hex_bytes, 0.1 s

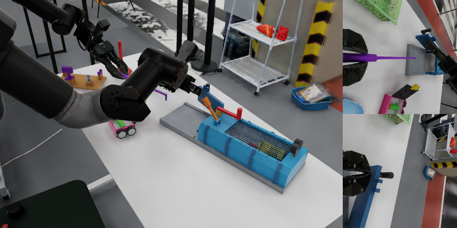R 104 642 1019, 49 67 56, 76 0 -66, 0. L -194 641 1142, 65 58 -49, -60 0 -80, 17. Camera 722, 0 59 81, 100 0 0

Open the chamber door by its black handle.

88A81673F7FD7E17DAFFF81A803814800800800FFF
